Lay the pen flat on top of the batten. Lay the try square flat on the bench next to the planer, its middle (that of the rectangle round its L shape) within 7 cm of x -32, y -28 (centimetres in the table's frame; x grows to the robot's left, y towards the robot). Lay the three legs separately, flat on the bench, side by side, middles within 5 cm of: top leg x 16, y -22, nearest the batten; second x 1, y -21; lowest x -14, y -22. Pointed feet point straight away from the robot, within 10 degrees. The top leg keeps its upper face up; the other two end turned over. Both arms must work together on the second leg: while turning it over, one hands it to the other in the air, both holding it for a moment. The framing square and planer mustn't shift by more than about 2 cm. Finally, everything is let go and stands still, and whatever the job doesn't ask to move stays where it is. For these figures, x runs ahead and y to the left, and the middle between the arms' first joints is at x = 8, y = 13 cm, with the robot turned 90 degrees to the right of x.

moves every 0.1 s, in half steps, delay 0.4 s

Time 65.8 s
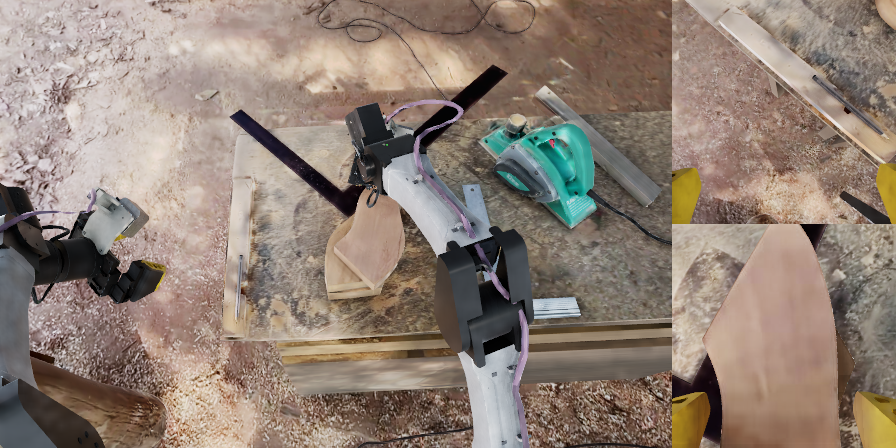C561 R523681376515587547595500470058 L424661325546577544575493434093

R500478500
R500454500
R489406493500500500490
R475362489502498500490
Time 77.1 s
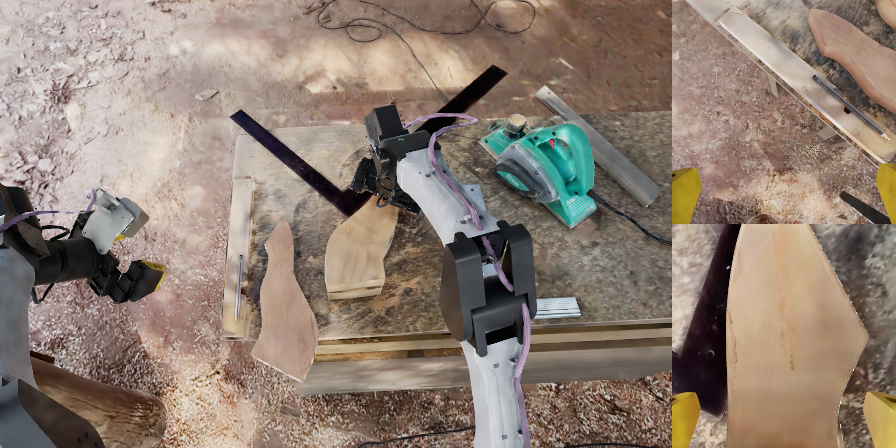C561 R524688372499595531594512467087 L424661325546577544575493434093

R504510502
R506510503
R506512503
R506510503
R504510502
R506512503
R506512503
R506510503
R506512503
R506512503
R506512503
R506512503
R506510503
R504510500
R502508500
R502506500
R504506500
R504506500
R504506500500500500460
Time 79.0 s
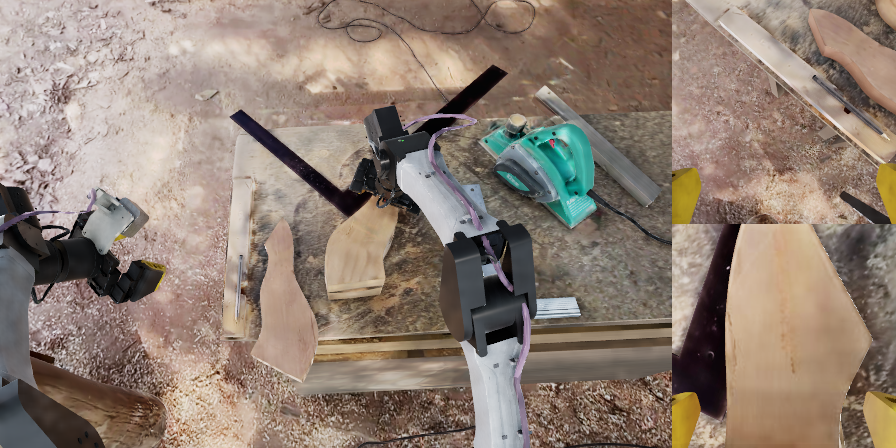C561 R524689372499595531594512467087 L424661325546577544575493434093

R504504500500500500460
R504504500500500500460
R502504500500500500460
R500504500500498500460
R500504500500498500460
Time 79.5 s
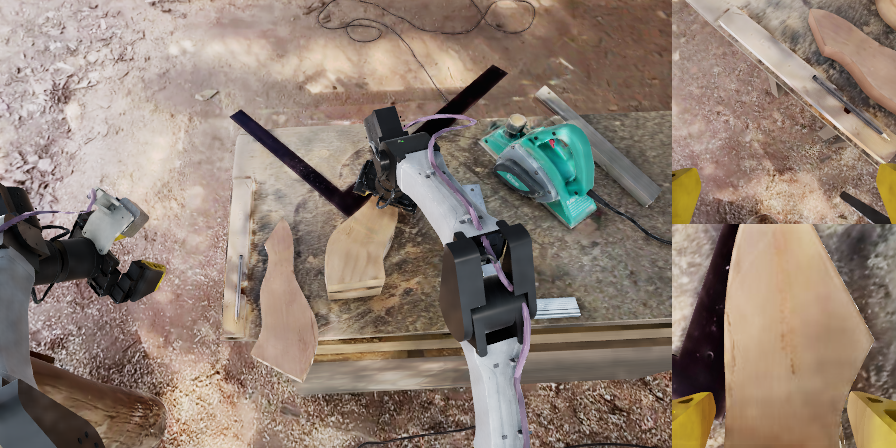C561 R524689372499595531594512467058 L424661325546577544575493434093

R502482500 L514500502499494492500
R502458500 L528500503498488486500
R500412498502500504490 L556500504495478469500
R498368498503502508460 L578500507495470455500
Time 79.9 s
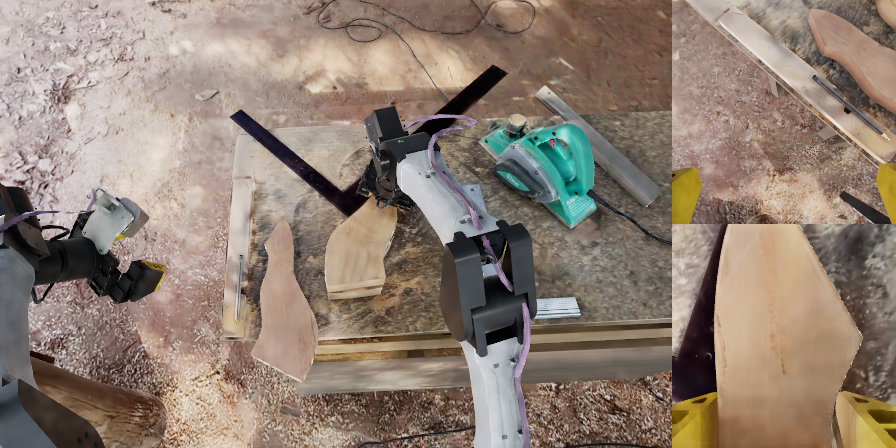C561 R524689372499595531594512467058 L424661325546577544575493434093

R488366485514510532460 L599498513493466441500
R480386467522516555460 L604494520492462431500
R474418445524518575490 L606490524490464424500
R463418457532520588490 L606486526487466420500
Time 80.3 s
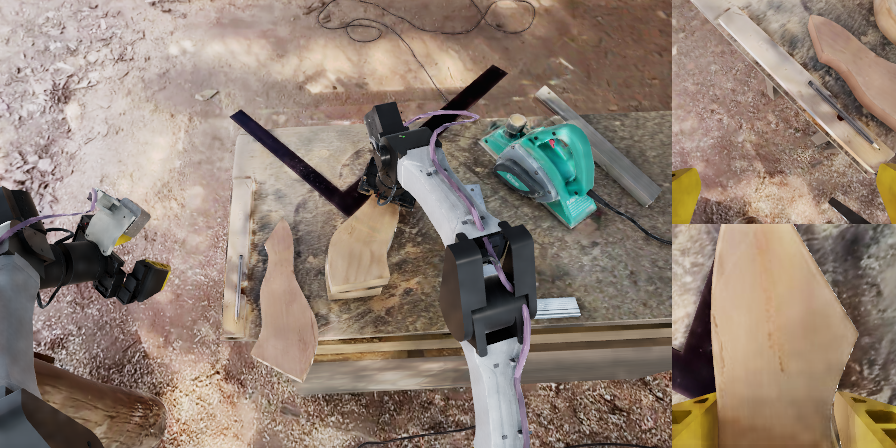C561 R524682372499595530594511467056 L429661324549574546579484442093

R445404486543518600490 L605482528483472418500
R434392500548514606490 L605478530481476415500
R427384504548506610490 L604476528477484415500
R428378498548500612490 L602474526473488416500
